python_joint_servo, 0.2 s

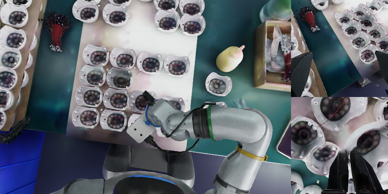R joints -110 -35 91 -28 27 44 51, 215 13 92, 10 12 -99, 57 81 15, 5. L joints 51 70 90 -6 -40 49 -84, 163 344 225, 72 -39 -58, -46 -89 3, 82. Camera 146 26 853, 14 2 -99, 13 -99 0
right.servo_j([-1.928, -0.619, 1.592, -0.496, 0.477, 0.760, 0.887])
right.gripper.move(0.005)
left.servo_j([0.882, 1.215, 1.576, -0.096, -0.700, 0.856, -1.462])
left.gripper.move(0.082)

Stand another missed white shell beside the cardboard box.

right.servo_j([-1.929, -0.619, 1.586, -0.497, 0.485, 0.765, 0.887])
right.gripper.move(0.000)
